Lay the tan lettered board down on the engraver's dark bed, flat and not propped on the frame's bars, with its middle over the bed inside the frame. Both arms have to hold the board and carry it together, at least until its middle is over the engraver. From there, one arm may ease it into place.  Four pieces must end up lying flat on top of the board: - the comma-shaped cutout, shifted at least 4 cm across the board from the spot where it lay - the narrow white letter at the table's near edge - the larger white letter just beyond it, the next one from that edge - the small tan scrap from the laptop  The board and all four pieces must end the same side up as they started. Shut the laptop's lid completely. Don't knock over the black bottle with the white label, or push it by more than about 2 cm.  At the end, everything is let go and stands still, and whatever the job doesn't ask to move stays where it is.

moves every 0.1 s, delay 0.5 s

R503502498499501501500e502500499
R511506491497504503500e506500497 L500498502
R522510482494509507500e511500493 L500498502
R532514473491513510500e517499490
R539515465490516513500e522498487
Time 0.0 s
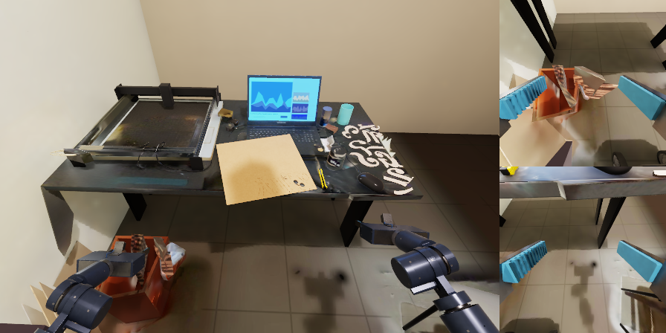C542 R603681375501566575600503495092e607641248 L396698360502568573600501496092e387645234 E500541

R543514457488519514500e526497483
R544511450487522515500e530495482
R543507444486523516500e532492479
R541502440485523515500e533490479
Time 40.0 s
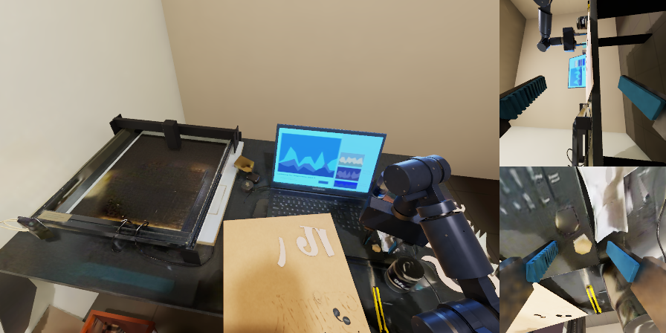C541 R594661345500600501589501455057e601616285 L479665270569490572502599512092e416615178 E500541

hold
Re506500500
R500501500e507500500
R501502500
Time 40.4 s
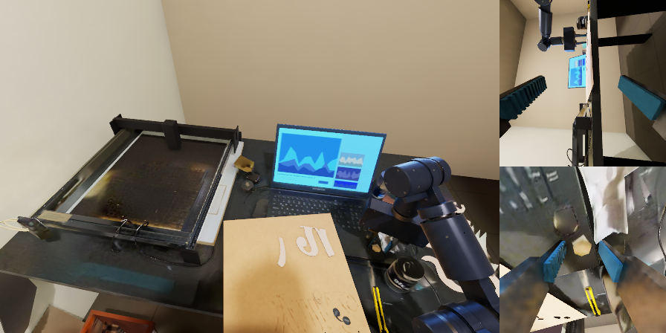C541 R594662344500600501590501455042e602616284 L479665270569490572502599512092e416615178 E500541

hold
hold
R500502500
hold
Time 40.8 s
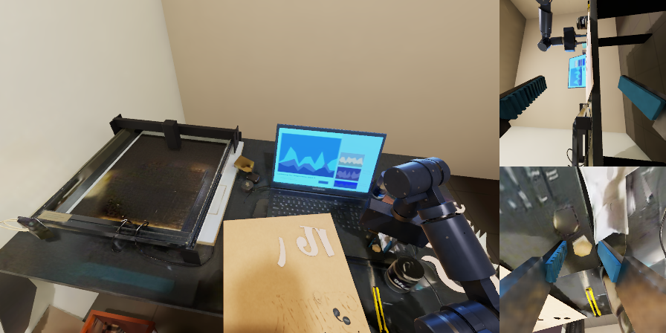C541 R594662344500600501590501456040e602616284 L479665270569490572502599512092e416615178 E500541

R500500500
hold
hold
hold
R500500500500500500493
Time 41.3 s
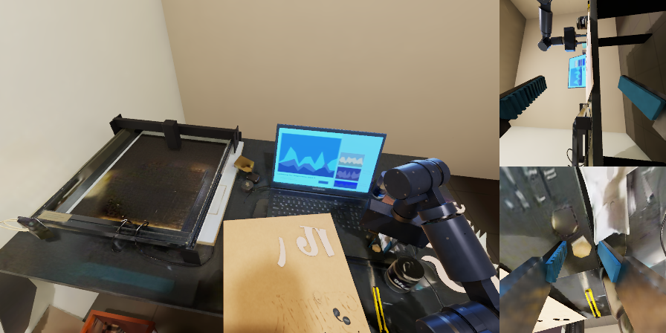C541 R594663344500600501590501456040e603617284 L479665270569490572502599512092e416615178 E500541

R500500500500500500493
R500500500500500500486
R500500500500500500493
R500485500500500500486
R500470500500500500486
R500480501500500500487
R500496500500500500490
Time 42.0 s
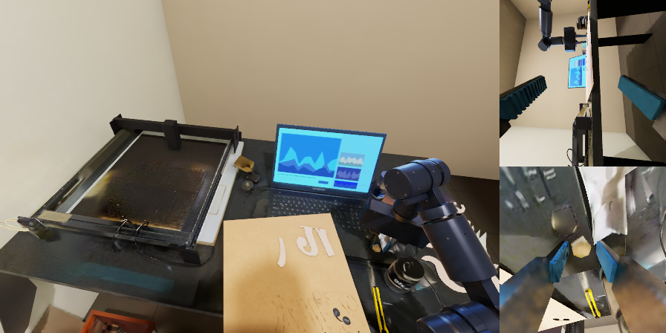C541 R595663344500600501589501455030e603616285 L479665270569490572502599512092e416615178 E500541

R499500500500500500492
R500500500500500500495
hold
hold
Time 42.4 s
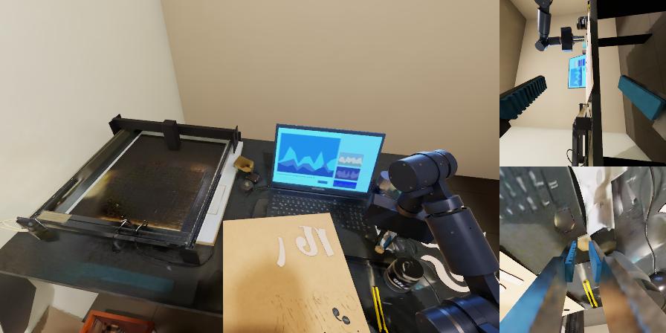C541 R595656344500600501590500455014e603614286 L479665270569490572502599512092e416615178 E500541

hold
R500500500500518500539
R500500500500536500539
R499500500500539500524
